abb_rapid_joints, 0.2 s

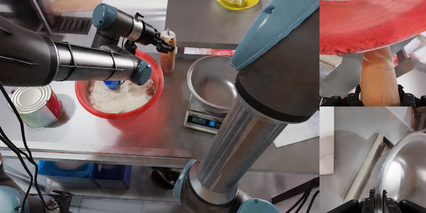R joints 56 -75 100 -90 -71 -56, 490 -370 140, -16 50 -85, -26 81 53, 14. L joints 56 -59 104 -180 -109 18, 643 -76 150, 38 -64 -67, 86 50 1, 59. Camera -46 -83 781, 53 3 -85, 5 -100 -1
T_ROB_R: MoveAbsJ [55.7,-74.6,100.4,-89.6,-71.1,-56.5], vmax, fine, tool0;
T_ROB_R: g_MoveTo 13.7;
T_ROB_L: MoveAbsJ [56.0,-59.0,104.1,-180.1,-109.0,18.3], vmax, fine, tool0;
T_ROB_L: g_MoveTo 58.7;

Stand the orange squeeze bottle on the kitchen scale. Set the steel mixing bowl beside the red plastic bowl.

T_ROB_R: MoveAbsJ [55.7,-75.0,99.8,-88.7,-71.1,-56.5], vmax, fine, tool0;
T_ROB_R: g_MoveTo 0.1;
T_ROB_L: MoveAbsJ [56.1,-59.9,104.0,-179.1,-109.1,18.4], vmax, fine, tool0;
T_ROB_L: g_MoveTo 19.0;
